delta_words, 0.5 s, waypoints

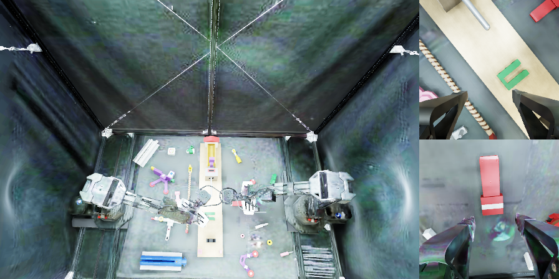R 208 1161 243, 4 100 1, 3 -1 100, 49. L -31 1142 188, 25 94 25, 78 -4 -63, 60. Camera 1216, 2 89 45, 100 -2 0

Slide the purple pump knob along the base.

R right 2 up 1 cw 22 tipleft 2 open 1 L right 0 tipaway 0
